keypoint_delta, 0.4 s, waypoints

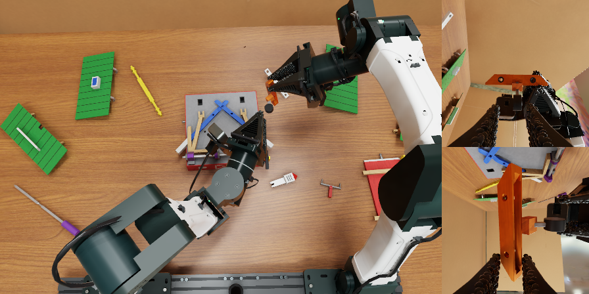R 108 539 344, -86 50 1, -3 -4 -100, 19. L 84 585 281, 40 -10 91, -29 -96 3, 26. Camera 789, 0 94 35, 100 0 0

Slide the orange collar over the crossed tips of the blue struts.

R500503499500500486501501514 L518496541501494498502503498
